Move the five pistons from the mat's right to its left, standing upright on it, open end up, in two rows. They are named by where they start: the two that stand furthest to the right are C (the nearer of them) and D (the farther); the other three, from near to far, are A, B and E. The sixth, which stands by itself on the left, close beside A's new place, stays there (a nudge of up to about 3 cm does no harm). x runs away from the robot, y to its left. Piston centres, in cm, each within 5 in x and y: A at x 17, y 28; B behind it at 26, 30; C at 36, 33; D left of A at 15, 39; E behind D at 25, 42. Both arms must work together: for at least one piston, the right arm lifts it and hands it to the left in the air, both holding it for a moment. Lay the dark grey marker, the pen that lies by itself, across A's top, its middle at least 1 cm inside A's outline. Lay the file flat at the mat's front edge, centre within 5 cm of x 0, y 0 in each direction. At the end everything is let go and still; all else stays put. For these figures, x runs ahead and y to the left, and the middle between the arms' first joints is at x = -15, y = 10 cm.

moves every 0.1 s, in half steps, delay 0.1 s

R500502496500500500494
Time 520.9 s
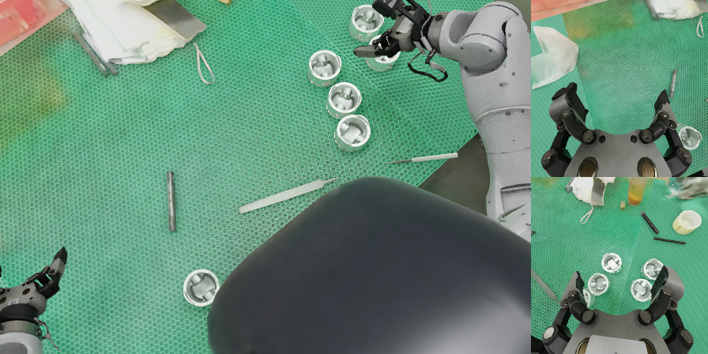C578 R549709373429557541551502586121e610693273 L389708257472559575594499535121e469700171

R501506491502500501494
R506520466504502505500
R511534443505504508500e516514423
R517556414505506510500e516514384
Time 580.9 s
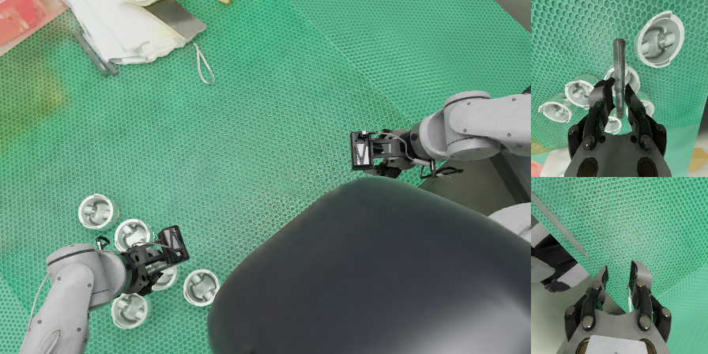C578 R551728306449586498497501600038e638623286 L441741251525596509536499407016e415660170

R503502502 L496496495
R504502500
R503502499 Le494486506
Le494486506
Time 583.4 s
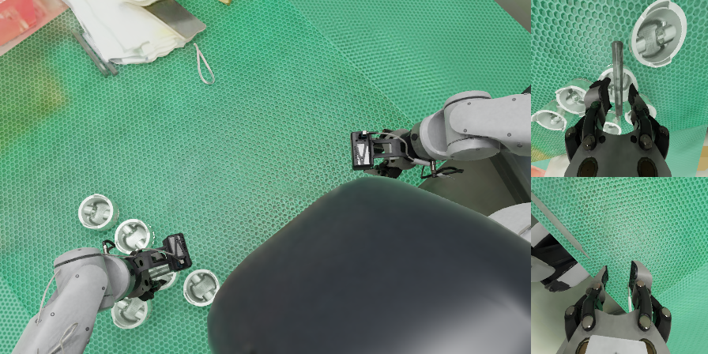C578 R551728306450586498497501600038e638623286 L441744250525596508532499405029e410649175

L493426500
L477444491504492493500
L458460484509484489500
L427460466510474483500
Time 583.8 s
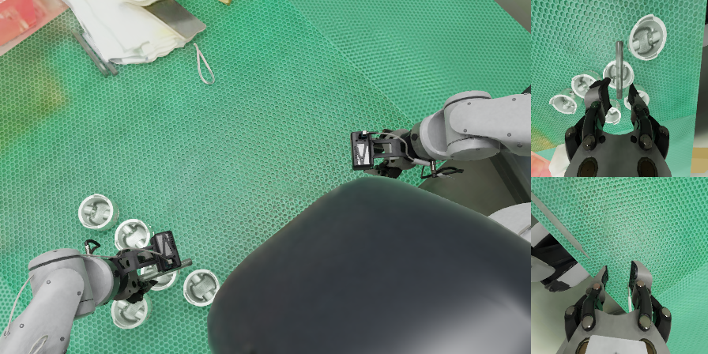C578 R551728306450586498497501600038e638623286 L439731249528595511535500406029e409642169

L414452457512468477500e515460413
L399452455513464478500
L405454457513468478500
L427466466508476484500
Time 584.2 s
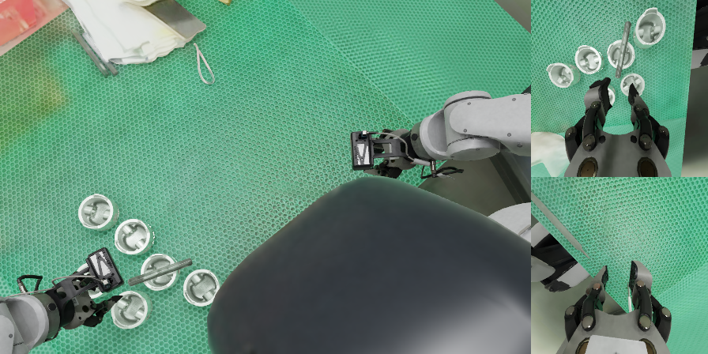C578 R551728306450586498497501600038e638623286 L423722242540587527554501416029e412634154

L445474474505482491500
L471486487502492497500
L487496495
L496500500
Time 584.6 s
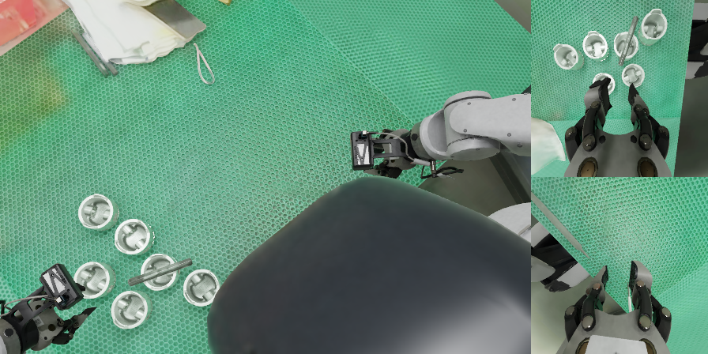C578 R551728306450586498497501600038e638623286 L415718237543584534562500422029e413628150

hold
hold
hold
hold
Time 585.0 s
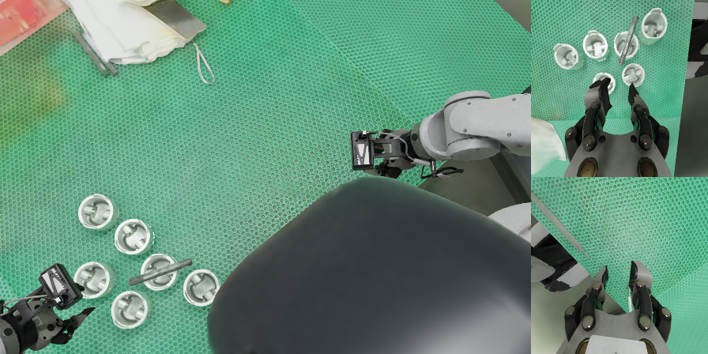C578 R551728306450586498497501600038e638623286 L414718237543584534562500422029e413627151

hold
hold
hold
hold
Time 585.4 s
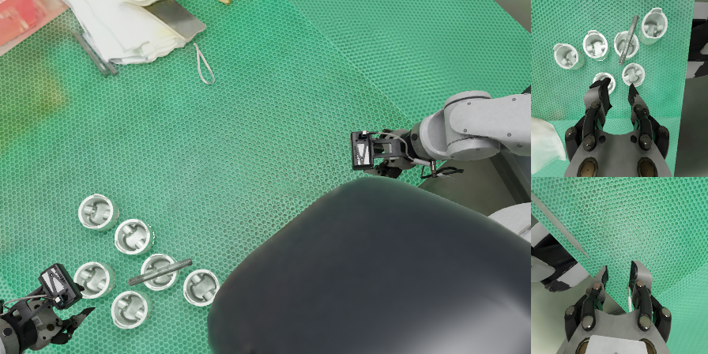C578 R551728306450586498497501600038e638623286 L414718237543584534562500422029e413627151

hold
hold
hold
hold
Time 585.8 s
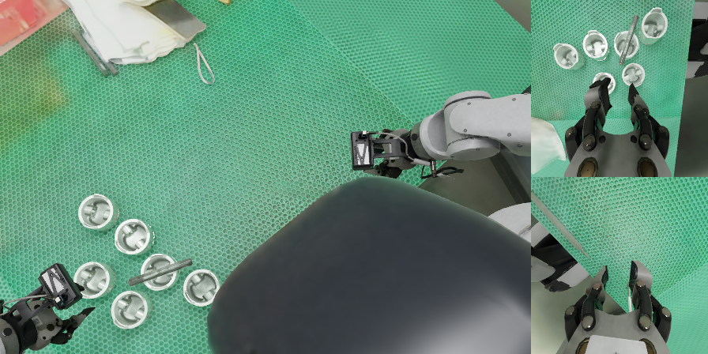C578 R551728306450586498497501600038e638623286 L414718237543584534562500422029e413627151

hold
hold
hold
hold
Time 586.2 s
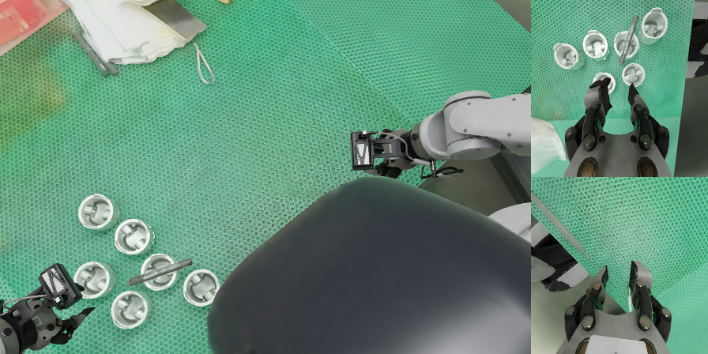C578 R551728306450586498497501600038e638623286 L414718237543584534562500422029e413627151

done
